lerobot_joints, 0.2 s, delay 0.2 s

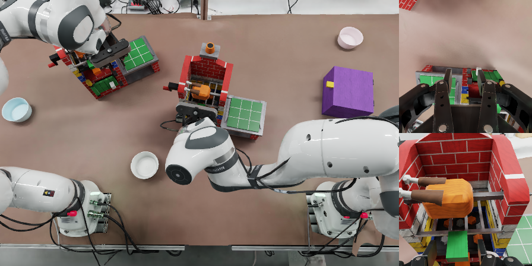R joints 81 16 -2 -111 -57 112 121, 293 30 264, 77 -16 -61, -20 -98 0, 58. L joints -10 -13 -13 -127 -3 114 124, 444 337 321, 0 0 -100, -56 83 0, 41. Camera -68 31 1063, 32 0 -95, 1 -100 0
{"right_j1.pos": 81.4, "right_j2.pos": 16.3, "right_j3.pos": -2.3, "right_j4.pos": -110.5, "right_j5.pos": -56.8, "right_j6.pos": 111.7, "right_j7.pos": 121.2, "right_grip.pos": 66, "left_j1.pos": -10.4, "left_j2.pos": -13.0, "left_j3.pos": -13.1, "left_j4.pos": -127.2, "left_j5.pos": -2.6, "left_j6.pos": 114.3, "left_j7.pos": 124.2, "left_grip.pos": 46}

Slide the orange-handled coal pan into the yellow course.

{"right_j1.pos": 83.5, "right_j2.pos": 15.3, "right_j3.pos": -1.4, "right_j4.pos": -109.1, "right_j5.pos": -54.8, "right_j6.pos": 108.1, "right_j7.pos": 120.4, "right_grip.pos": 66, "left_j1.pos": -10.4, "left_j2.pos": -13.0, "left_j3.pos": -13.1, "left_j4.pos": -127.2, "left_j5.pos": -2.6, "left_j6.pos": 114.3, "left_j7.pos": 124.2, "left_grip.pos": 47}
